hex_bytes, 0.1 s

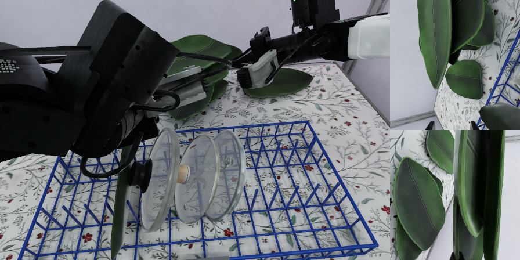R 77 305 498, -85 41 34, -34 -91 25, 2. L -103 248 309, -3 52 85, 27 83 -49, 31. Camera 486, -3 73 69, 100 3 0

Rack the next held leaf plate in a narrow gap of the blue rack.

800800800800800800FFF8387EC80A82C82D89BACA
